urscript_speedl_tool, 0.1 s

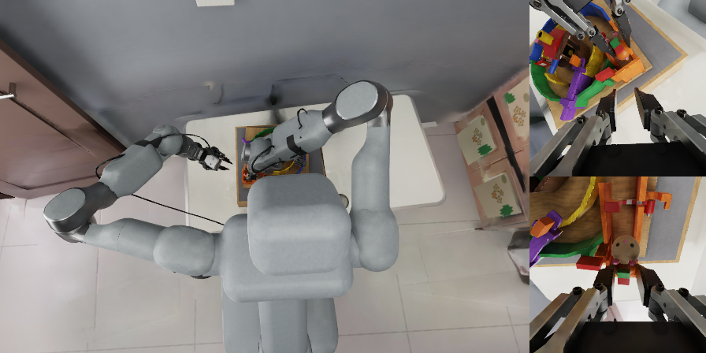R -72 1143 377, -23 97 7, -4 6 -100, 27. L -149 1112 403, 58 82 0, -45 31 -84, 22. Camera 1316, 0 95 31, 100 0 0

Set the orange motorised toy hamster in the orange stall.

speedl(in_tool([0.001, 0.003, 0.004, 0.00, 0.00, 0.00]), a=5) # right
rq_move(255) # right
speedl(in_tool([0.000, 0.000, 0.000, 0.00, 0.00, 0.00]), a=5) # left
rq_move(197) # left
